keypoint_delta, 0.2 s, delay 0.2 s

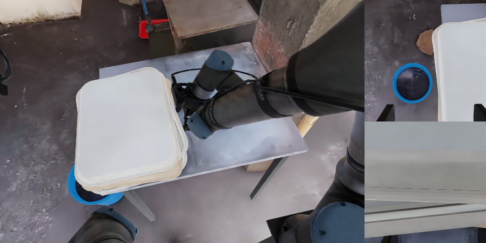R -59 688 481, -49 87 -6, -25 -7 97, 88. L -434 307 300, -7 89 46, 99 -1 17, 88. Camera 723, -6 82 57, 100 7 0

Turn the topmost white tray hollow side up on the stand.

R477499496501501500501501499
